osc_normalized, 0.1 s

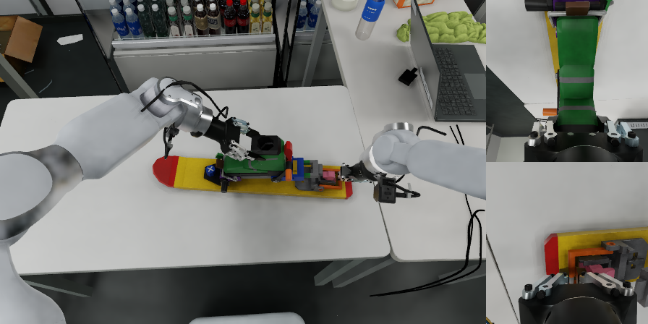R 561 -258 29, 28 15 -95, 9 98 18, 10. L 584 -25 176, -8 -82 -57, 100 -9 0, 54. Camera 168 37 896, 47 -1 -88, -3 -100 0

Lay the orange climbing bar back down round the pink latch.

[0.004, -0.003, 0.001, 0.000, 0.000, 0.000, 0.86, -0.004, -0.022, -0.022, 0.048, -0.007, 0.004, 0.07]
